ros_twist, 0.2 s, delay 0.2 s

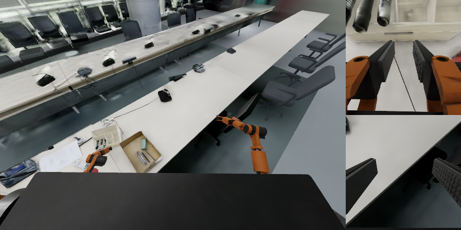R 625 -395 297, 76 1 -65, -2 -100 -3, 73. L 437 565 66, 51 21 -83, 37 -93 0, 27. Base. Camera 58 0 1043, 61 0 -79, 1 -100 0

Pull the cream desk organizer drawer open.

right_twist: {linear: {x: 0.000, y: 0.000, z: 0.000}, angular: {x: 0.00, y: 0.00, z: 0.00}}
right_gripper: {position: 0.073}
left_twist: {linear: {x: 0.000, y: 0.000, z: 0.000}, angular: {x: 0.00, y: 0.00, z: 0.00}}
left_gripper: {position: 0.027}
cmd_vel: {linear: {x: 0.000, y: 0.000}, angular: {z: 0.00}}
